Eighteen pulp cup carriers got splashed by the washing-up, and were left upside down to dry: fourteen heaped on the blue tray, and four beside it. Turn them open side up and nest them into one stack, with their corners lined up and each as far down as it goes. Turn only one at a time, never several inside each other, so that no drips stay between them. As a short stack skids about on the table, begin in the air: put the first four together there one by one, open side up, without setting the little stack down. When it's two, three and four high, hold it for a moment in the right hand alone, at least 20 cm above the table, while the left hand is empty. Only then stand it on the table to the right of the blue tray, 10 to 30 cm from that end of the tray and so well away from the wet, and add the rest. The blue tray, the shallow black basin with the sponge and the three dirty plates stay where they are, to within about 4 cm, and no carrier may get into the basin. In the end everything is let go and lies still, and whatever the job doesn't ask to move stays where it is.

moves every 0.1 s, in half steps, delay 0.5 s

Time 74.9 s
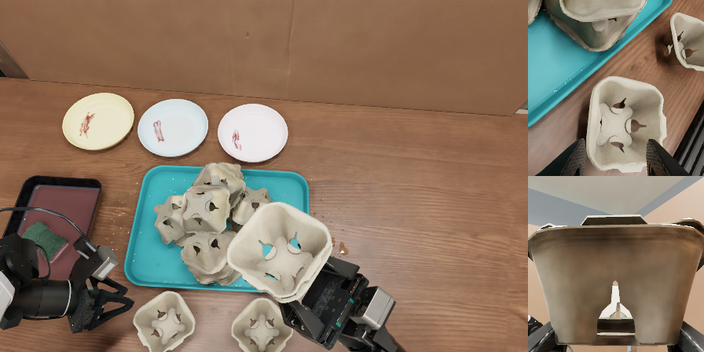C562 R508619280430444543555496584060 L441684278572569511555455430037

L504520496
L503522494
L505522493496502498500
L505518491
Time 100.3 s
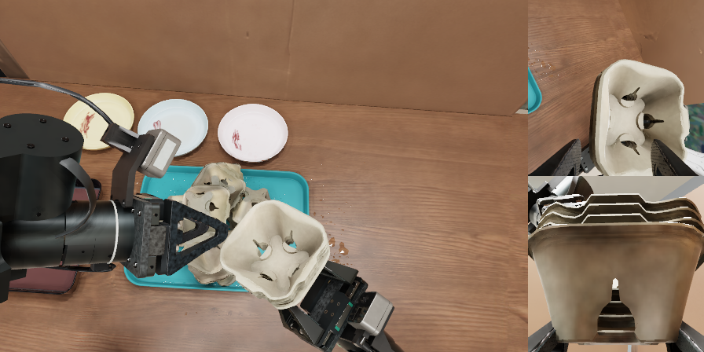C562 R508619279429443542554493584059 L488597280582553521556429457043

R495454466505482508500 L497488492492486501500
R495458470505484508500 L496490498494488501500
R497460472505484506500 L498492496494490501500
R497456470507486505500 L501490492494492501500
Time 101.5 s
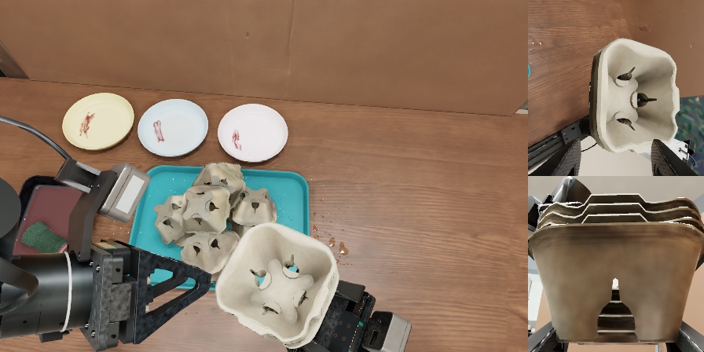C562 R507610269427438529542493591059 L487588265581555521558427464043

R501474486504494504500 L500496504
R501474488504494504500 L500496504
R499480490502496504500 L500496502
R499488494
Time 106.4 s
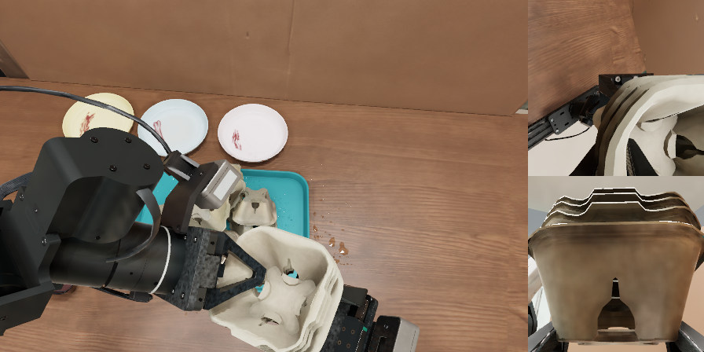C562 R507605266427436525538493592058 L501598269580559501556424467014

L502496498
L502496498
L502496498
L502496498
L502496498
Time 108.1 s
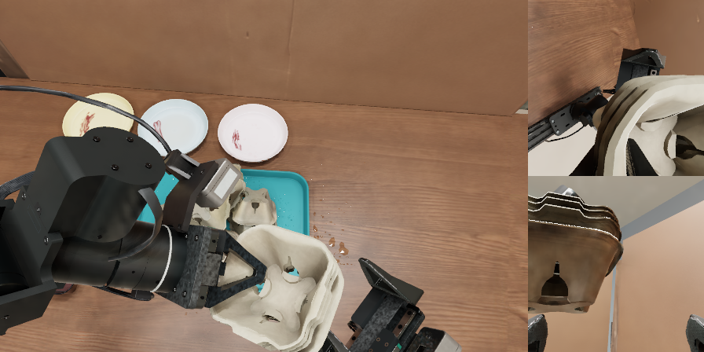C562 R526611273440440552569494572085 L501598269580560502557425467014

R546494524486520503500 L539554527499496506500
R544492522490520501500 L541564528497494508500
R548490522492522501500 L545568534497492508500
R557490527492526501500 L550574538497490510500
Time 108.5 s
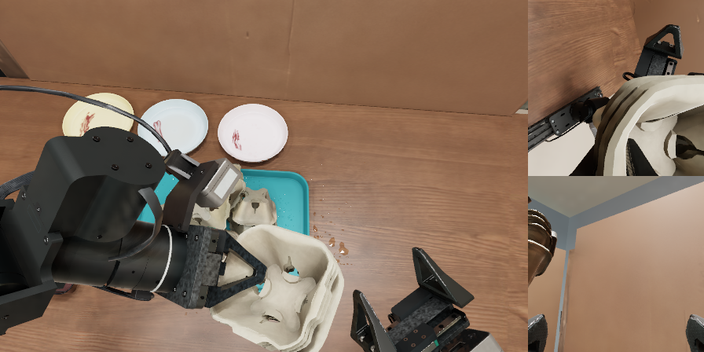C562 R539608276454445569585494552085 L501598270581559502556424467013

R540494518494520501500 L535560529497492510500
R538492517496522496500 L535562529497492510500
R544488518495526494500 L541560532501490506500
R554482519497532494500 L550572538499490508500
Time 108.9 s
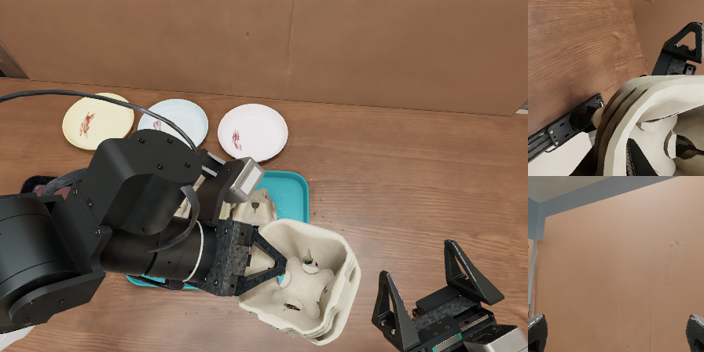C562 R547606279464449578591497540085 L509605274580559503557424467013

R542486514500524496500 L533564527497492510500
R545486514501528494500 L533566529497490510500
R554484515500532496500 L539564531501490506500
R566482520500538496500 L548574536499490508500
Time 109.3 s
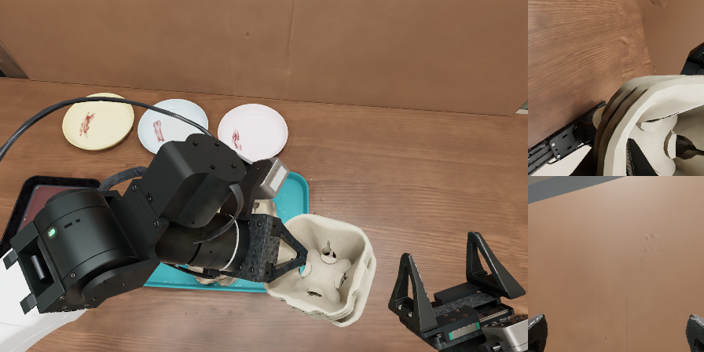C562 R553606282473453584595500530085 L516612279579561505559425468013

R551484513502530496500 L532568525497492510500
R553482513501530494500 L533568527497492510500
R558482515499534494500 L539564531499492508500
R566482518498538496500 L548574536499490508500
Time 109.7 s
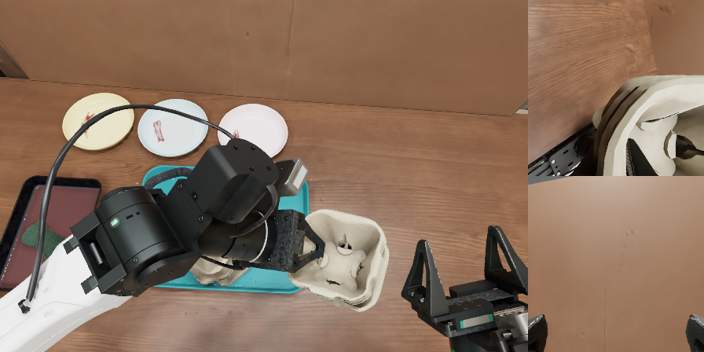C562 R559605285482457589598499519085 L523620284579562507560426470013

R551486511502530496500 L532566525499492510500
R553482509501532494500 L532566525499490510500
R557484513499534494500 L537562529501490508500
R566480518497538494500 L548574536499490508500
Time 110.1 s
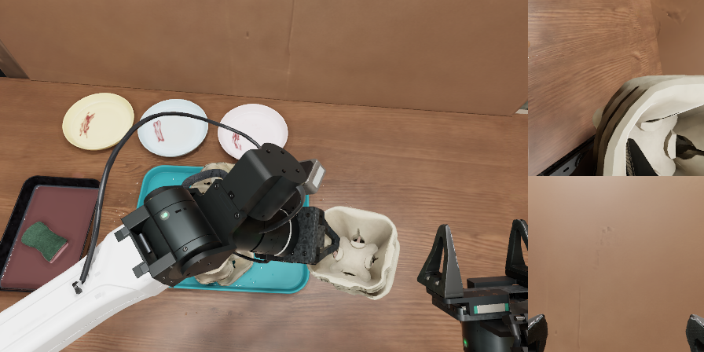C562 R566603288493460591600497506085 L529628288577564508563427472013

R549486513500530496500 L533562527499492508500
R531490505502520496500 L535554527501492506500
R516492501504512498500 L541544530502490502500
R510492501502506500500 L552556537502490504500
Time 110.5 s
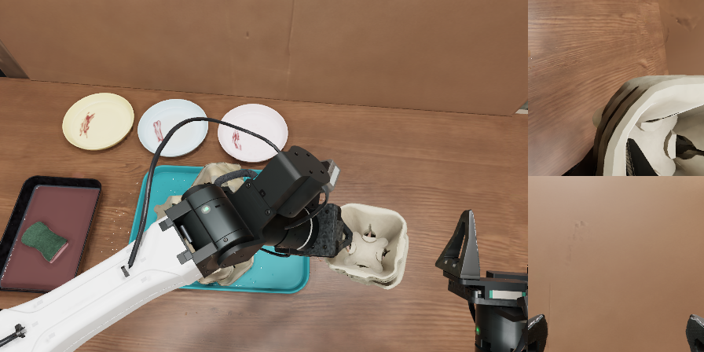C562 R573602290506462592600495492085 L536636293575565510565429474013

R508494501 L537546529502492504500
R506494501 L539542529502492504500
R506496501 L545536534504490502500
R504498502 L556546539504490502500
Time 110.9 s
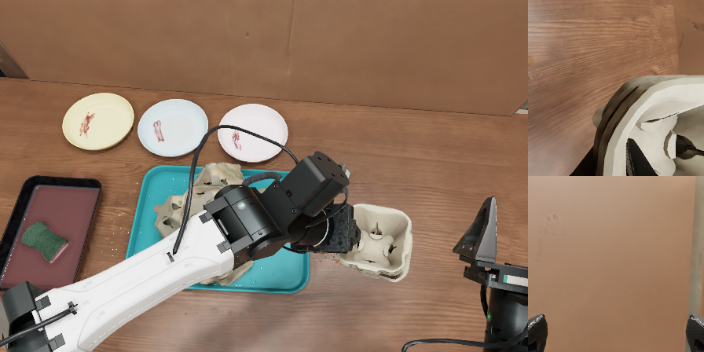C562 R578601291515463592598492481085 L542646297572568511568431477013

L539542527502492504500
L537546529502490504500
L545540534504490502500
L556546541506490501500
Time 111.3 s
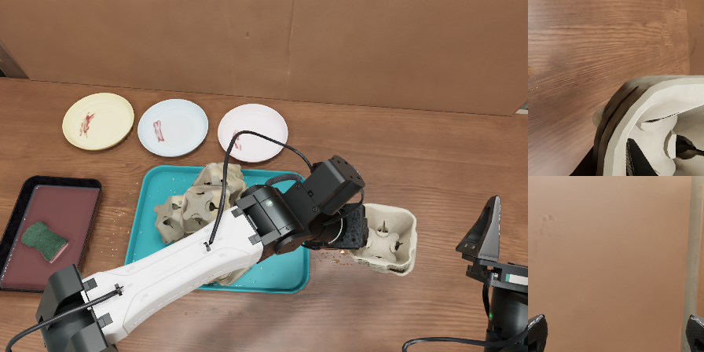C562 R579600291516462591598493480085 L549655302570570512571432479013

L539542529504492502500
L537548527504492502500
L541546530504490502500
L547550534504490502500
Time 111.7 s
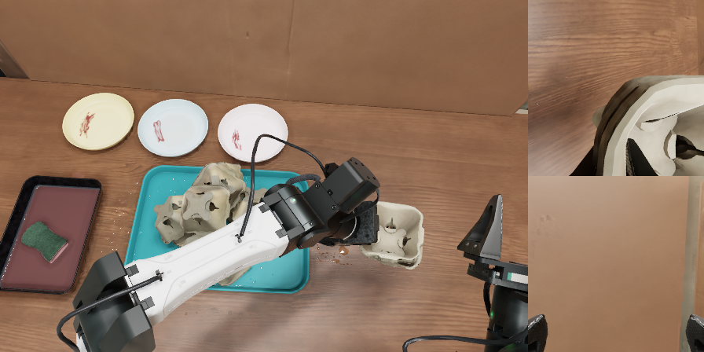C562 R580600291517462591598493479085 L556663307569572513573434481013

L534548525502492504500
L522548516502492504500
L515538513504492502500
L513534511504494500500
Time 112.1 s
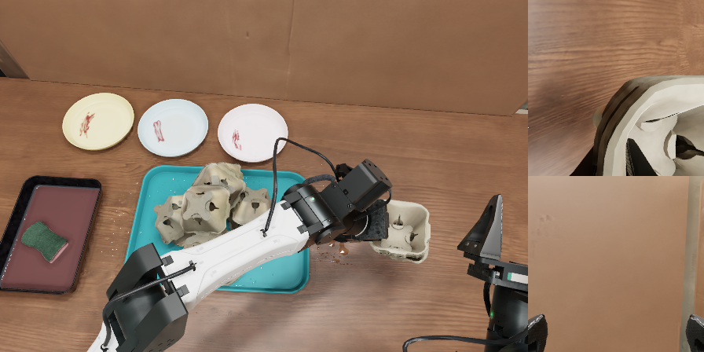C562 R580600291517462591598493479085 L562671311568572515574435482013

L511538507502494502500
L507544505500494504500
L504544504500494504500
L502540504500496504500
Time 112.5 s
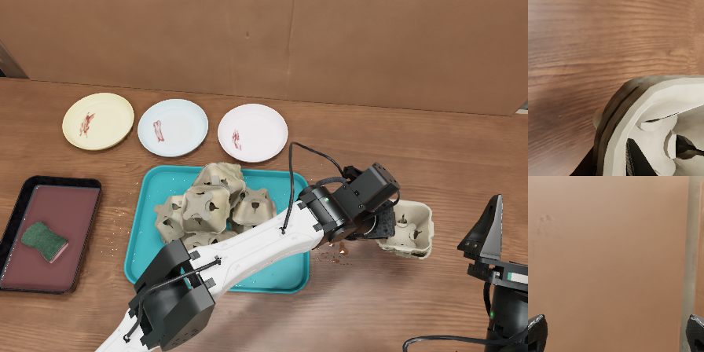C562 R580600291517462591598493479085 L567679314566573516575436484013

L502540502501496506500
L500546500501496506500
L502546502501496506500
L500536500501496506500
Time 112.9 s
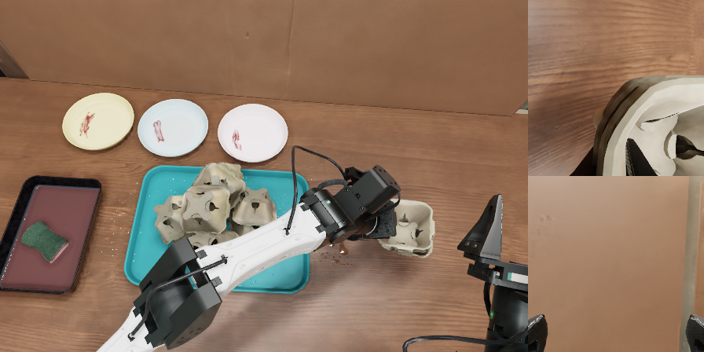C562 R579600291517462591598493479085 L568682315567572517574435484013

L498532498501496506500
L498526498500496504500
L498526498500496504500
L498526498500496504500
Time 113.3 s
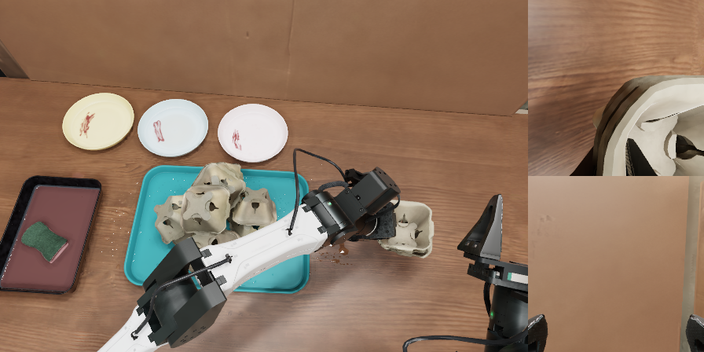C562 R579600291517462591598493479085 L569684316567572518574435484013

L496526498501496506500
L496524496501496506500
L498520498
L498514500
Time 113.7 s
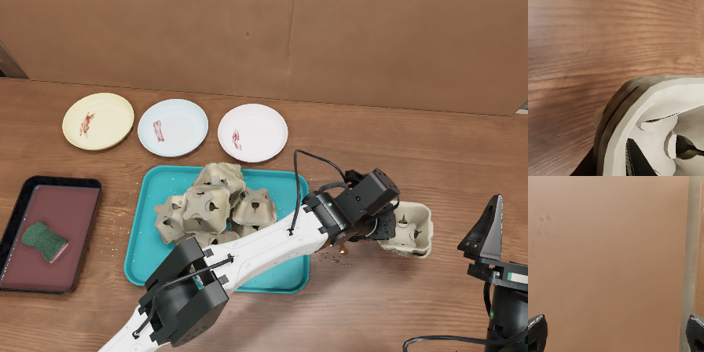C562 R579600291517462591598493479085 L569684316567572518574435484013

L498506502
hold
hold
hold
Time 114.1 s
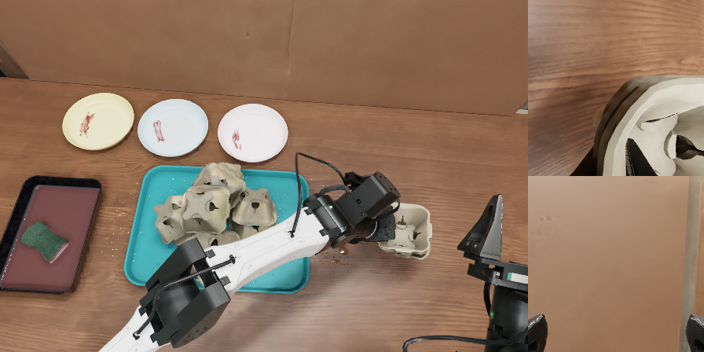C562 R579600291517462591598493479085 L569687315565573519576437485013

L504526504499502492500
L510556503501506486500
L502570498497506494500
L495568492494506501500
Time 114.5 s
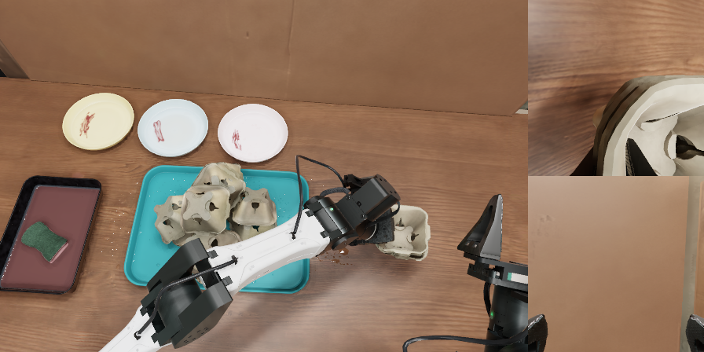C562 R579600291516462591598493479085 L569688315564574519576437485013

L496548496494504501500
L498528498
L498516500
L498514502
L498510502
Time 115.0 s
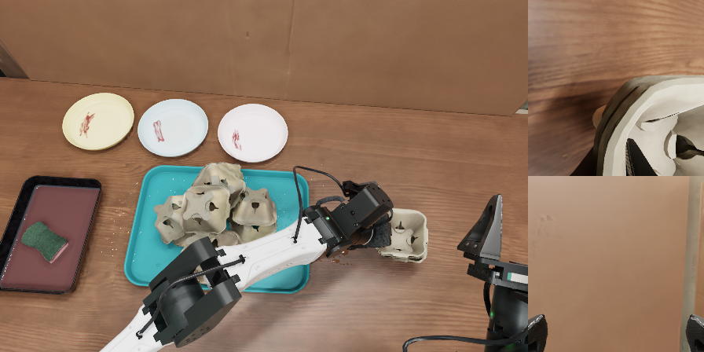C562 R579600291516462591598493480085 L570698315568570520573434484013

L498508502
L498502502
hold
hold
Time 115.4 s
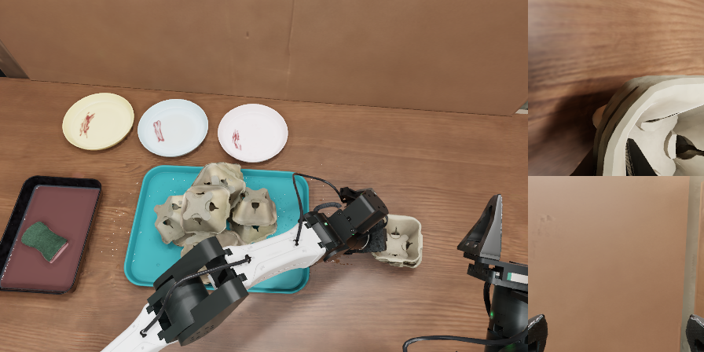C562 R579600291516462591598493480085 L570701315569570519573433483013

hold
L498500504498502498531
L496500504500500498531
L496500504500500500516
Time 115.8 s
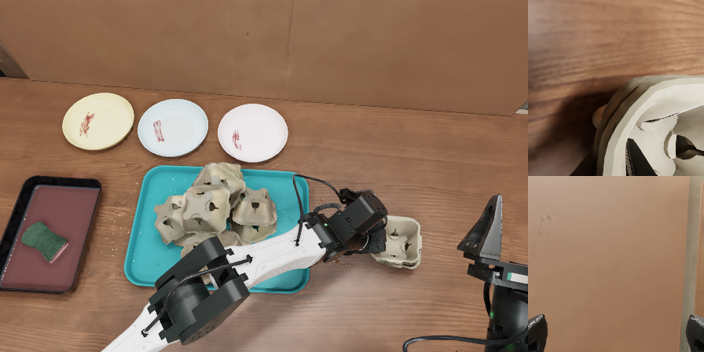C562 R579600291516462591598493480085 L570702315568570519573434484013

L496504502
hold
hold
hold
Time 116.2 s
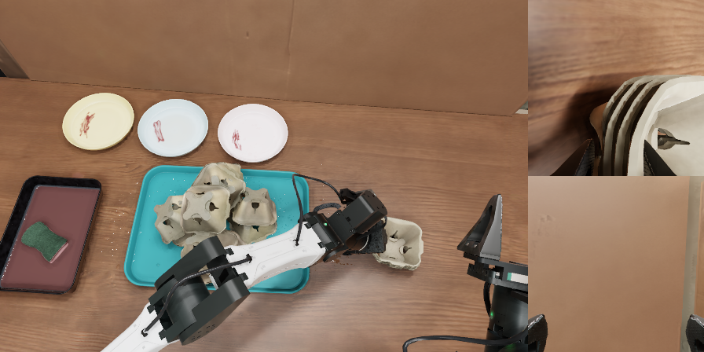C562 R579600291516462591598493480085 L570702315570569518572432483043

hold
L488488497
L477476494
L463458489
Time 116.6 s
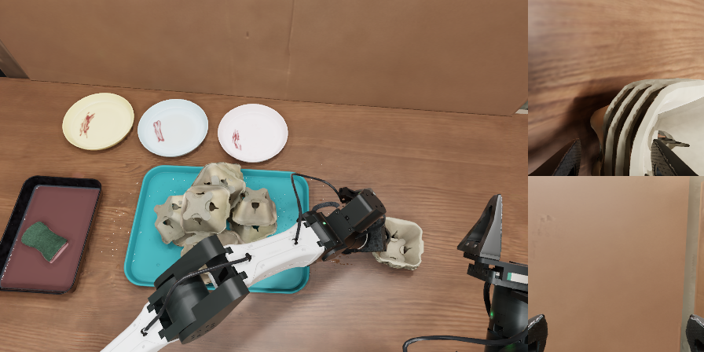C562 R579600291516462591598493480085 L570702315570570518572432484043

L459420492505500493500
L447382491507500493500
L441354491507502493500
L425346497508502499500
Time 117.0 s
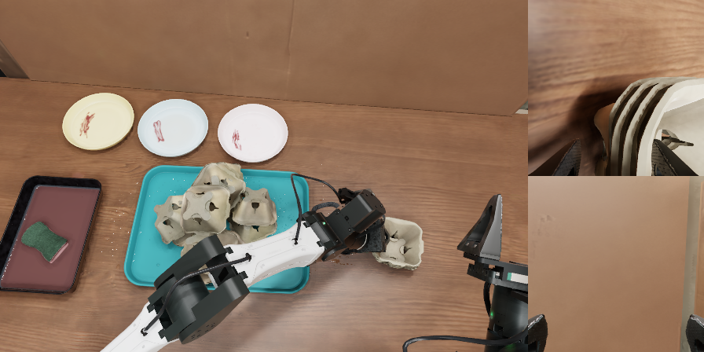C562 R579600291516462591598493480085 L568706314567572517574434485043

L414352502510502503500
L414380504511500505540
L420404505509502505540
L426422503509502507522
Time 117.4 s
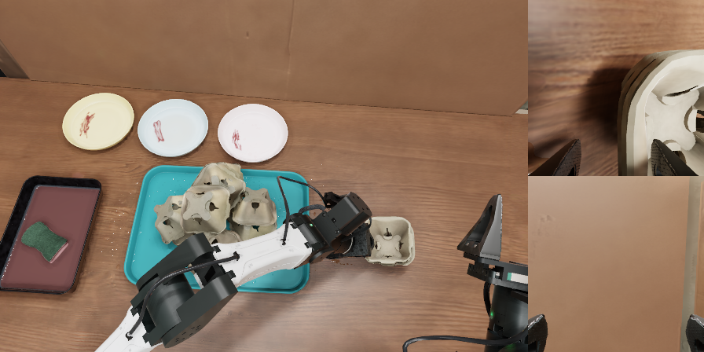C562 R579600291516462591598493480085 L558700312564575515577437487043

L426426503509502507500
L426422503509502507500
L428418505511502505500
L426418507511502505500
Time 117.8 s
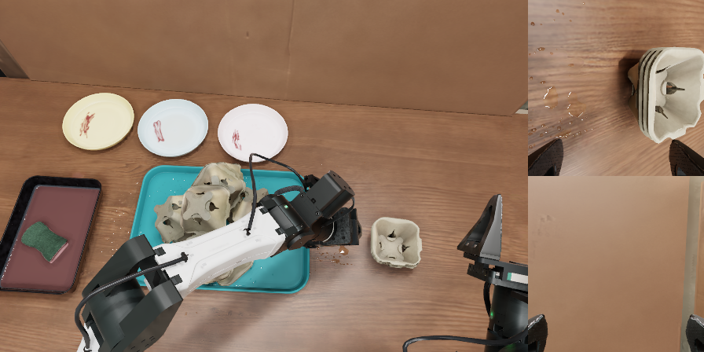C562 R579600291516462591598493480085 L544683312559579516581442488082

L422422505511502507500
L424426505511502507500
L424428507513502507500
L423428509513502507500
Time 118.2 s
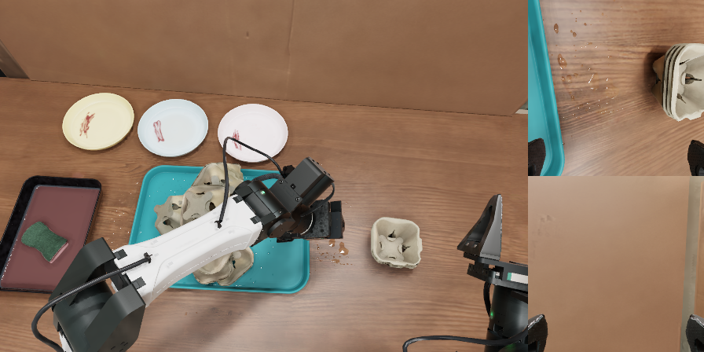C562 R579600291516462591598493480085 L531677313552584515585449489086

L423428509515502507500
L421430511515502507500
L419432512515502507500
L419436512515502507500
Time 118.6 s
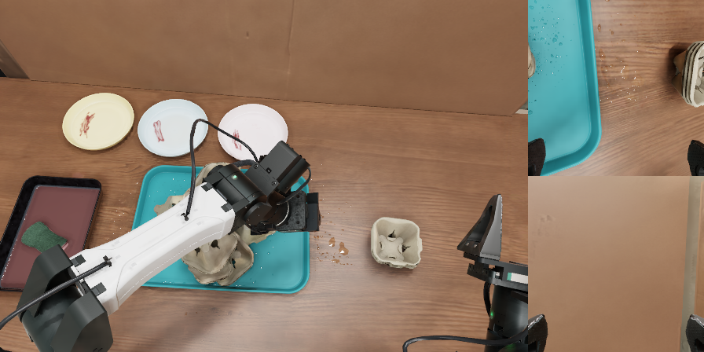C562 R579600291516462591598493480085 L518671313545588513589456489086

L419438512517502506500
L419440510517502508500
L416444508515502509500
L414450508515504511500
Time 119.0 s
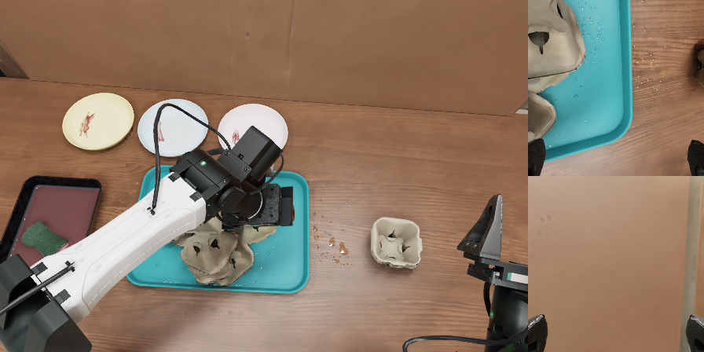C562 R579600291516462591598493480085 L504667314539591512592462490086

L421452509515504511500
L430454508515504509500
L442456507515504507500
L464458505514504503500
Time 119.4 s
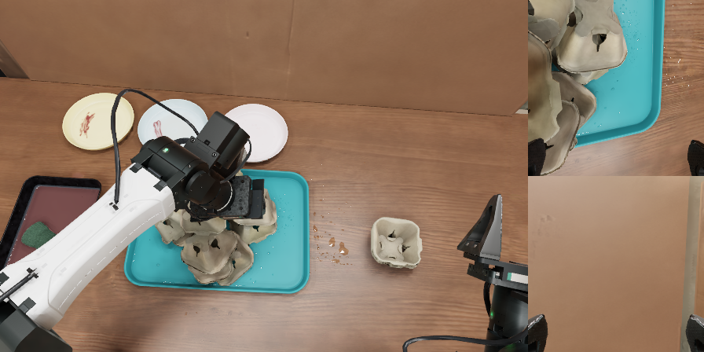C562 R579600291516462591598493480085 L490663315533594512594468491086

L472466507516504502500
L477472508516504502500
L474478506514502503500
L474482504512502503500
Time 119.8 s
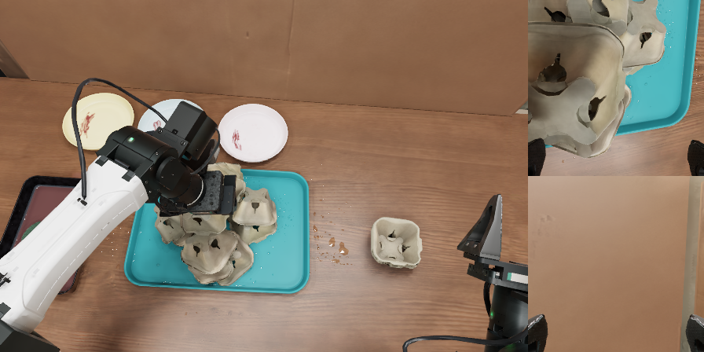C562 R579600291516462591598493480085 L478661316527596512596474492086

L476488504510500503500
L478488504510500503500
L478490504510500503500
L478490504510502503500
